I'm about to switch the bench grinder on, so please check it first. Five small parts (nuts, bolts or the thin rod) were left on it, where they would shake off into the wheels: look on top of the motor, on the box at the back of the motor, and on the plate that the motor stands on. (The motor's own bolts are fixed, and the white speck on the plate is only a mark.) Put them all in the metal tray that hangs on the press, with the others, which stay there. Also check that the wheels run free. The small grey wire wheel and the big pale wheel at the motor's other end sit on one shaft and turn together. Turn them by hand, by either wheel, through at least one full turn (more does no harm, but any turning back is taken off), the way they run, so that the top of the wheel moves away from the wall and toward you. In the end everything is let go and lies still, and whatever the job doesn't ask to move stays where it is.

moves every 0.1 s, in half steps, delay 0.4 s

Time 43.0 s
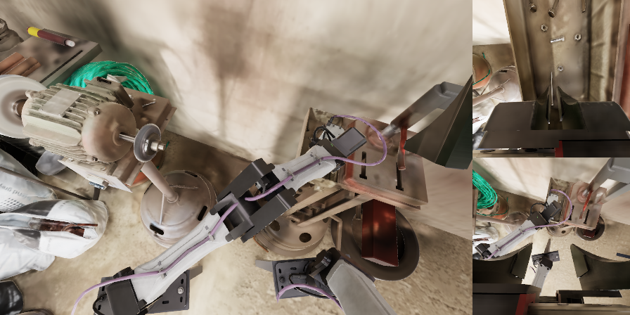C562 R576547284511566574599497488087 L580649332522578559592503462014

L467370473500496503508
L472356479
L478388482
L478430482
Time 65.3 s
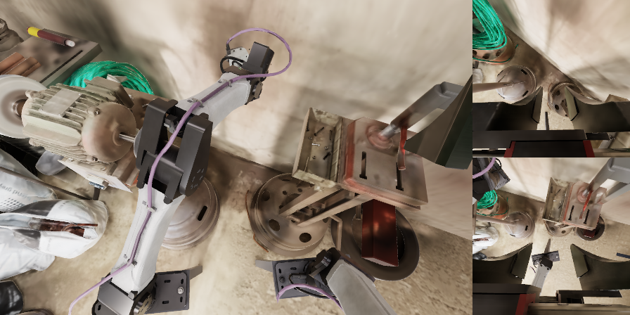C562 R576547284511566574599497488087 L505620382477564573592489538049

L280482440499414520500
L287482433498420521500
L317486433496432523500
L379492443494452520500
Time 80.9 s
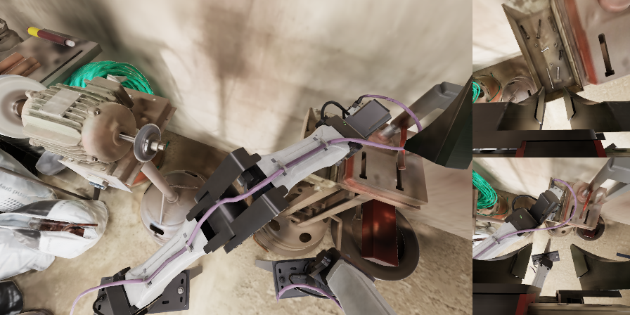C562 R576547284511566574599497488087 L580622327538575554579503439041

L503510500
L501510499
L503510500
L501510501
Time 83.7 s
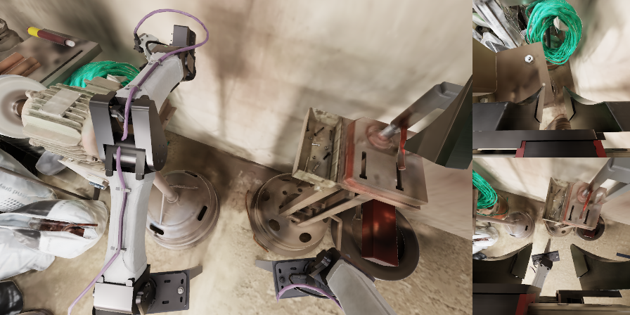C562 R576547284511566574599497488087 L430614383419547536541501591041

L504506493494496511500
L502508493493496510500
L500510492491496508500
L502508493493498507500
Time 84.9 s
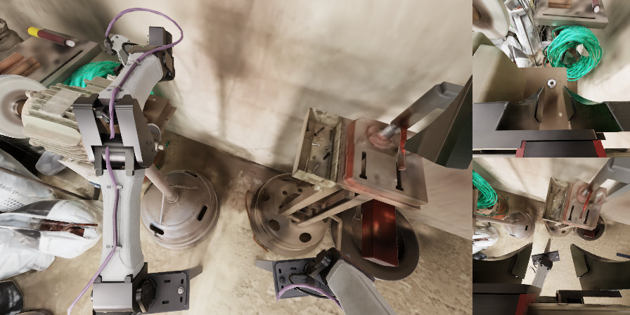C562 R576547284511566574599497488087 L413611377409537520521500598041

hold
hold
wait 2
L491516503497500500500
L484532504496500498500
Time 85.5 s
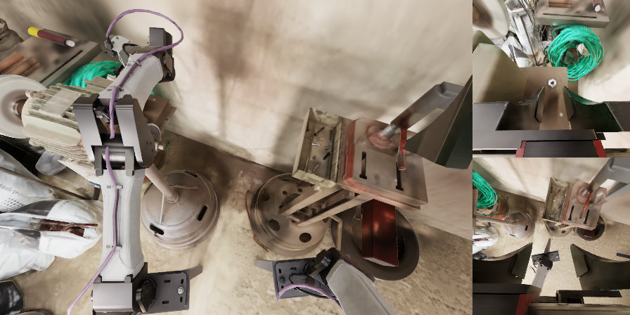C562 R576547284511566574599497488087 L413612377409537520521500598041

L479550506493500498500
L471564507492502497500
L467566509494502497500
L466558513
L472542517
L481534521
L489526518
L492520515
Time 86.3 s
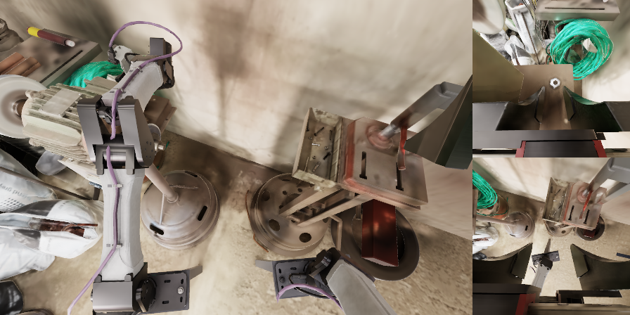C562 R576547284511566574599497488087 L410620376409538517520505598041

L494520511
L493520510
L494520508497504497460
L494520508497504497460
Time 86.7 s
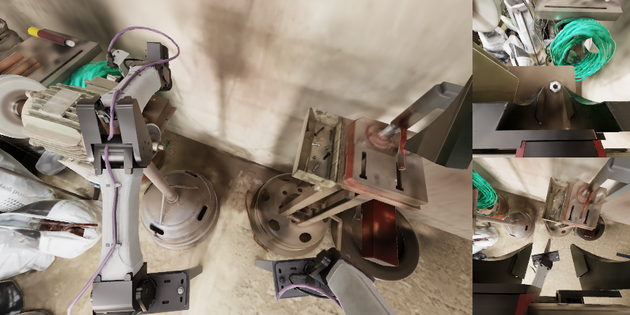C562 R576547284511566574599497488087 L408622377409537518520503598041

L494518505496504498476
L496518504497502497477
L496518501497502497477
L497518500
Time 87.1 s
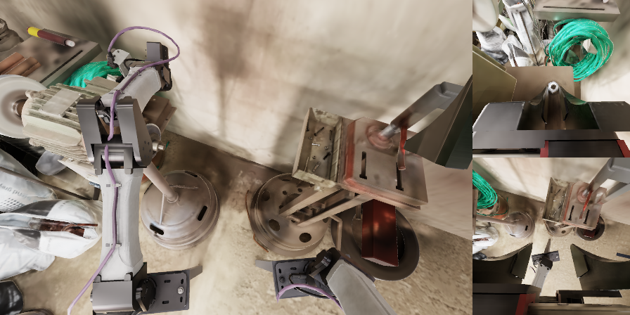C562 R576547284511566574599497488087 L408622378409537519521502598024

L497506500
L499492499
L506478495
L514464492
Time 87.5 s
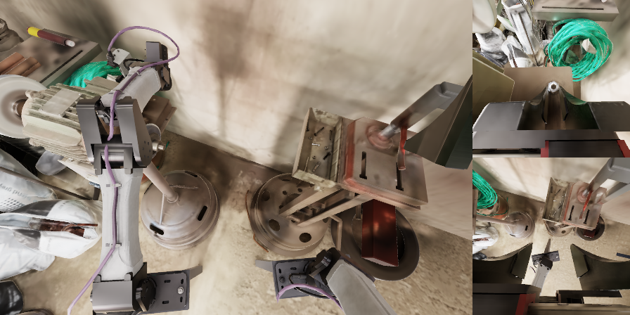C562 R576547284511566574599497488087 L408622379409537519522502598024

L530442488
L543420485501498501490
L551408488508498503490
L557404488513498505490
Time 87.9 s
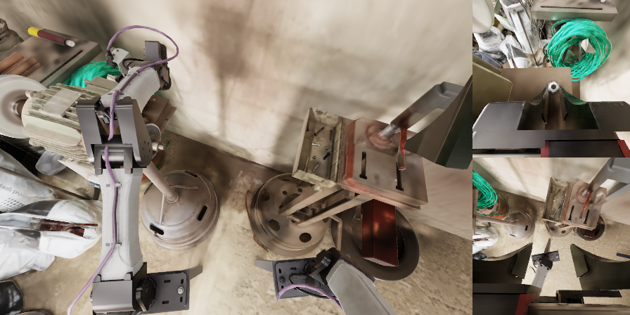C562 R576547284511566574599497488087 L407622379410538520522502597024

L550412489513498505490
L534408496517496506490
L519406496518496508490
L510408499518494508490
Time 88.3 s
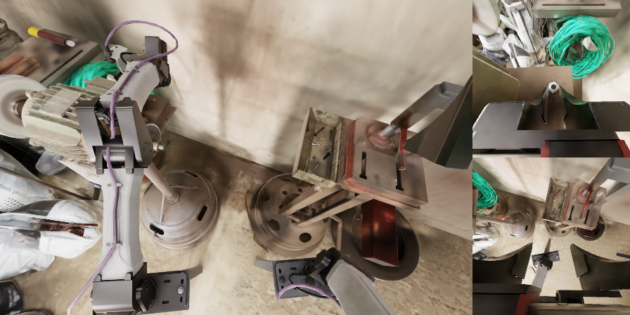C562 R576547284511566574599497488087 L410620378410541518523506597024

L509412497518494508490
L509410497518496508490
L510420499515496508490
L510428499514498506490
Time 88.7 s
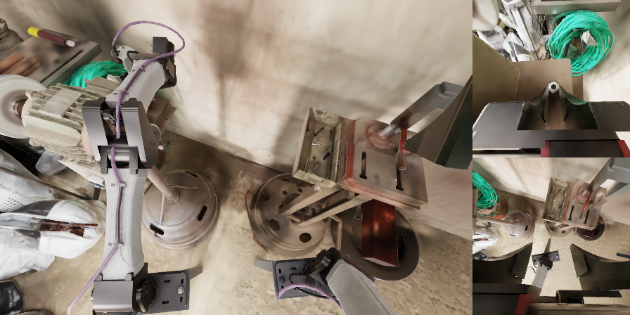C562 R576547284511566574599497488087 L414620377411542519524507597024

L507446499510498505490
L501468499506498503490
L496490498
L497504500
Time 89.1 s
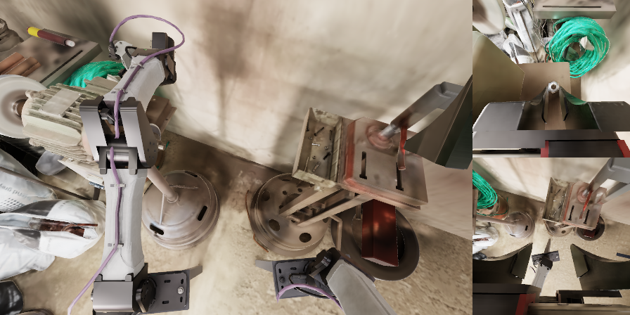C562 R576547284511566574599497488087 L415613377410539519522503598024

L499508501
L499510501
L499512501
L499518501
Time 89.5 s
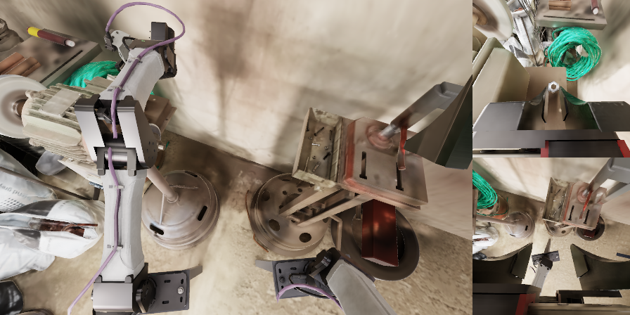C562 R576547284511566574599497488087 L415608376409536520521500598024

L499518501
L499516501
L499516501
L499516501
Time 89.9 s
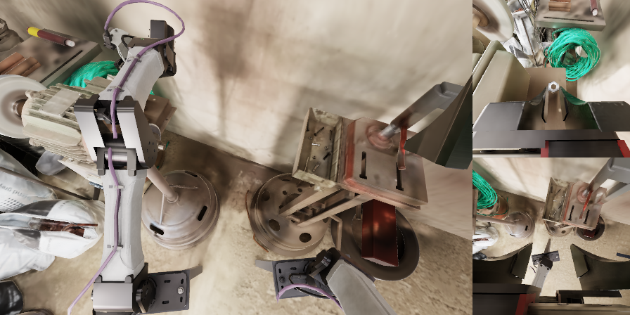C562 R576547284511566574599497488087 L415607377409536520521499598024

L500518500
L500518500
L501516501
L501514501
L517512506499506499490
L557510520499516496490
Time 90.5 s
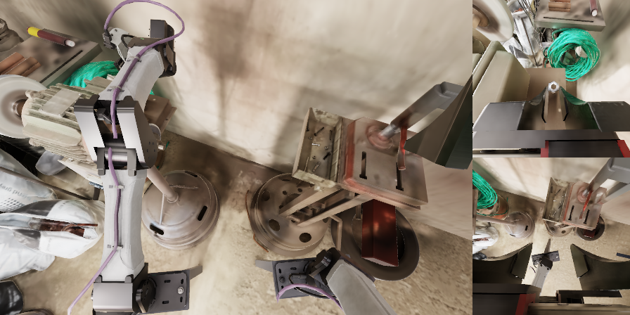C562 R576547284511566574599497488087 L415607377409536520521499598024

L619518537496534493490
L700524559496556490490
L781538567495578488490
L719522550498562489490
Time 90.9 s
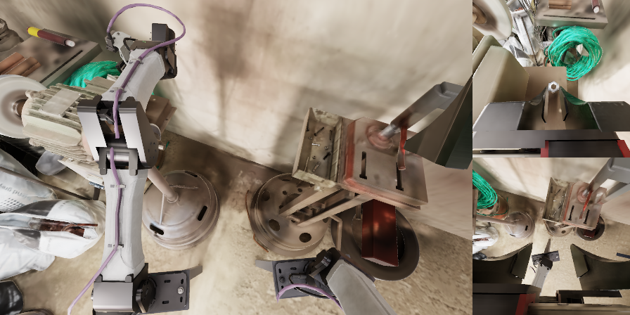C562 R576547284511566574599497488087 L416609377409537519521501598024

L746516541499570487490
L781506526502580487490
L707504517502562490490
L774512489499580493490
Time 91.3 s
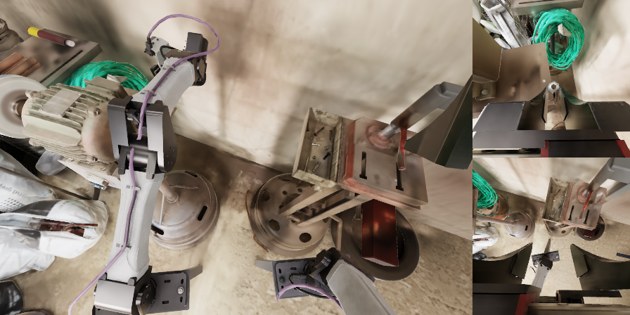C562 R576547284511566574599497488087 L445616383418541540545505589024

L826508456500594492490
L746500465502574493490
L781496432504586493490
L795494400507592493490
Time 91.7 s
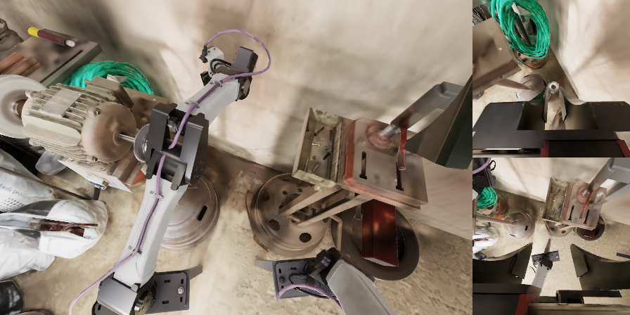C562 R576547284511566574599497488087 L484621385438545564573505568024

L712490425507570493490
L733478398509578492490
L732470379513580491490
L723472364513580491490
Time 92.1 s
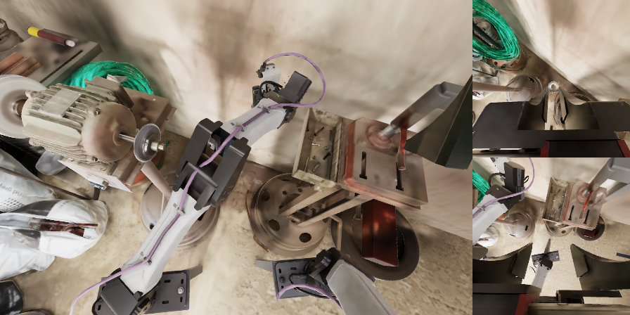C562 R576547284511566574599497488087 L529626375469548582594506533024

L696470367513572491490
L646458402513556488490
L584452458512534486490
L535452500509518486490
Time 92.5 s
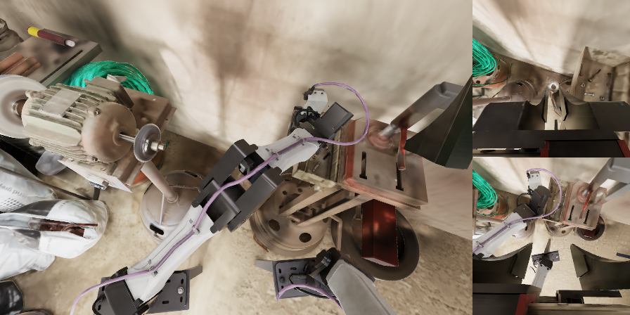C562 R576547284511566574599497488087 L564630356500548588600507496024

L515452519508508488490
L512454516508508488490
L514454512508508488490
L517454509508508488490
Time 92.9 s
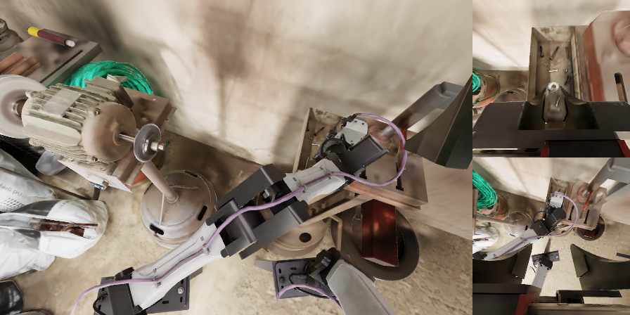C562 R576547284511566574599497488087 L586631337523547585595507470024

L515452510506506489490
L514450509506504489490
L510452507505502490490
L510456505506502492490
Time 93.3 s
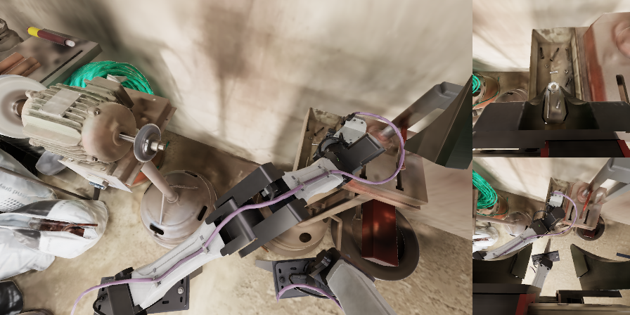C562 R576547284511566574599497488087 L586632338524546585595507470024

L506472503503500494490
L501494501
L497514497
L497516497
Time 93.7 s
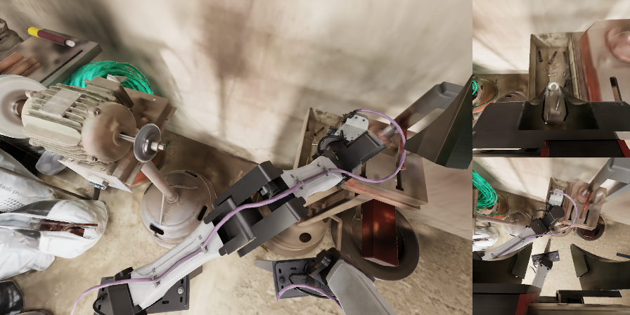C562 R576547284511566574599497488087 L587628339527544586594505467024

L497516497
L497516497
L497516497
L497516497
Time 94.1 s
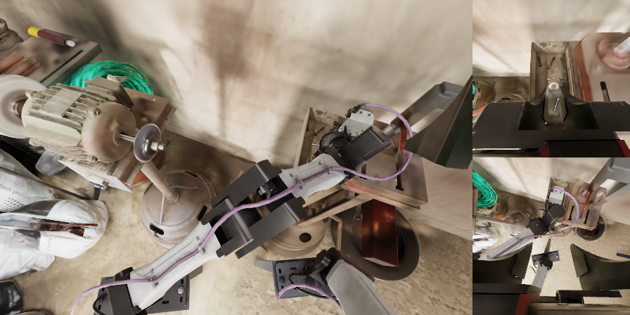C562 R576547284511566574599497488087 L588623340529541586594502467024

L497516497
L497516497
L497514497
L499512499
L499512499
L500510500
L500508500
L500508500
L500532500
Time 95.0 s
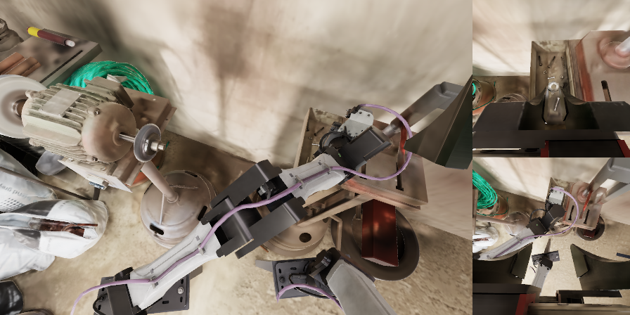C562 R576547284511566574599497488087 L588624339528542586594503467024

L500554500
L503582506
L504600513
L504584513
L506568521
L513546532506500492490
L518528537508500488490
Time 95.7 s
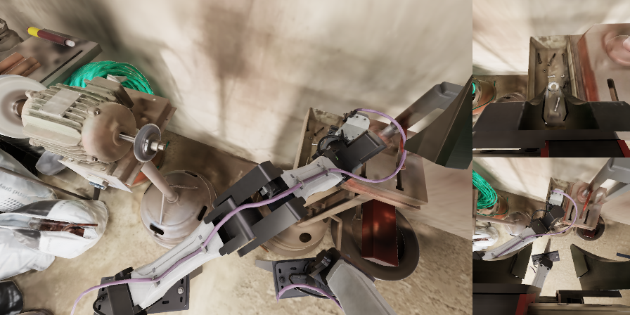C562 R576547284511566574599497488087 L588631339528543586594504467024

L517526536506502489490
L515522527504502493490
L513518523504504493490
L514512517503504494490
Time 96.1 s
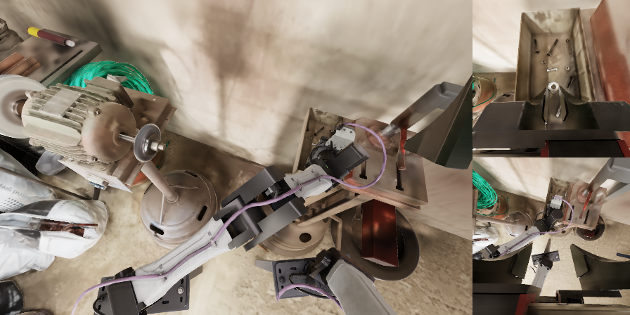C562 R576547284511566574599497488087 L587645341526546585594506468024

L511512515504504496490
L509506513504502496514
L504504510503502497510
L504502510503502497509
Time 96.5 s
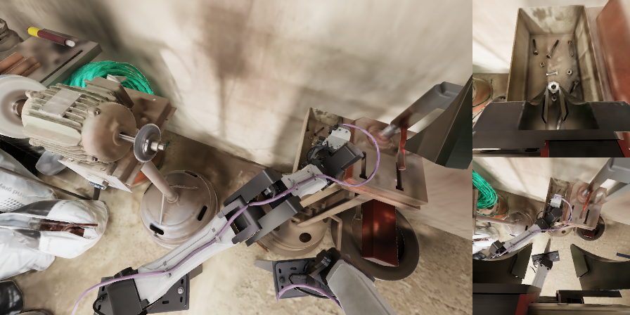C562 R576547284511566574599497488087 L588650344526544586595504469024

L503500509
L503500509
L501504507
L501490507
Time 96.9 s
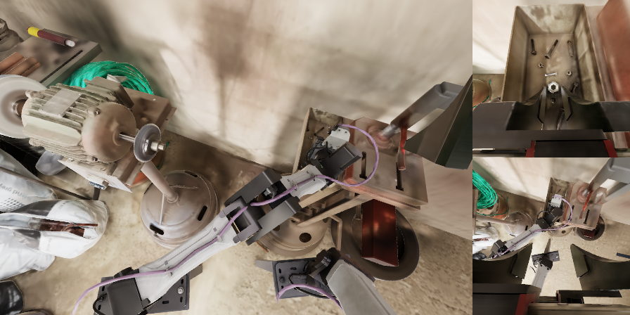C562 R576547284511566574599497488087 L589651345527544586595504468034

L501476504
L500466497
L499456490
L494438479501502501474
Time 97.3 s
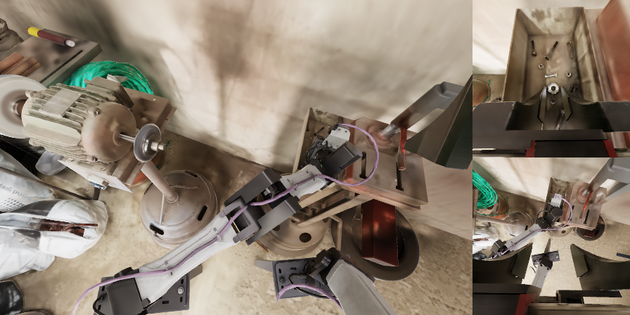C562 R576547284511566574599497488087 L589650345527543586595503469034

L493412471501502499474
L490392463501502499484
L491370464504502496485
L493364466506500492485
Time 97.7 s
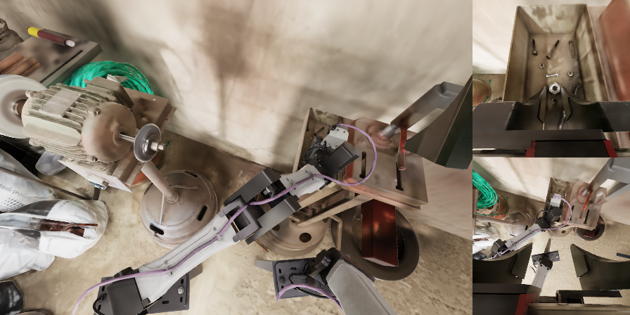C562 R576547284511566574599497488087 L588651345527544586595503469029

L496370466506500492490
L502398470506500492490
L504424477506500495490
L505444482504498496490
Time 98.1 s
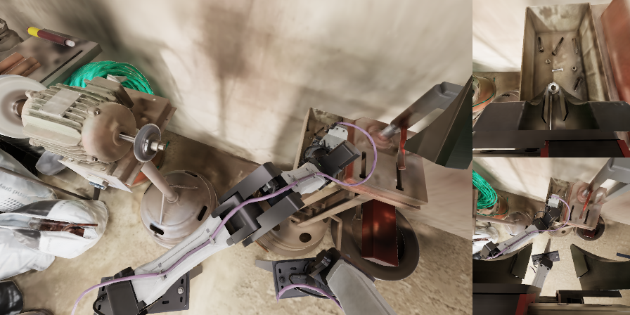C562 R576547284511566574599497488087 L583644342526546585595506468024

L503450483504498496490
L505448485504498496490
L505448485504498496490
L505448487506498495490
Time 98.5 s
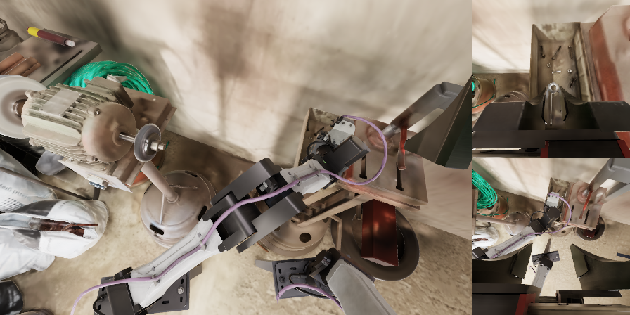C562 R576547284511566574599497488087 L583637340527545585594505468024

L503452494504498496490
L499466501
L496490504
L494508503
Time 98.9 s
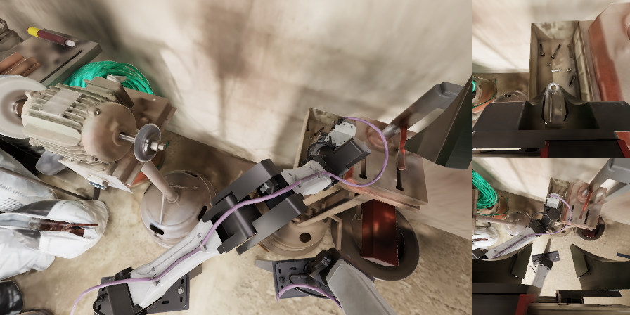C562 R576547284511566574599497488087 L584636339527545585594505467024

L496512501
L496512501
L497510503
L499508501
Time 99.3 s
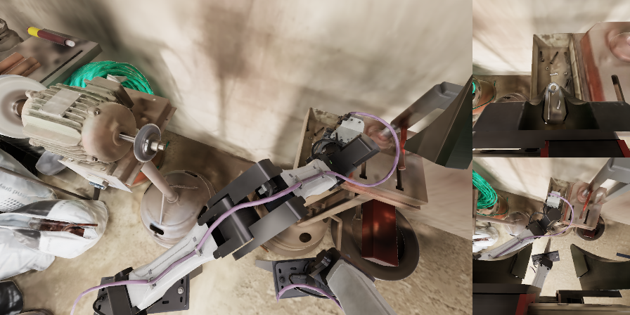C562 R576547284511566574599497488087 L584629338528542587595504468024

L499508501
L501508501
L501508501
L501506499
